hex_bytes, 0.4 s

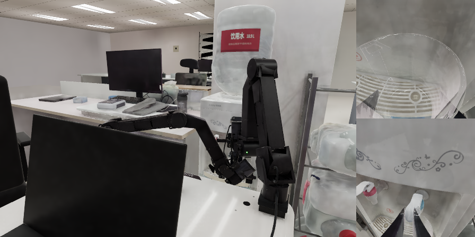R 257 325 884, 21 22 95, 97 1 -22, 10. L 272 499 913, 31 35 88, 94 1 -34, 73. Camera 374, 0 25 97, 100 0 0

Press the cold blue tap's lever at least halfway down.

7FA8047FA805818807E5E8008008008008008004BD
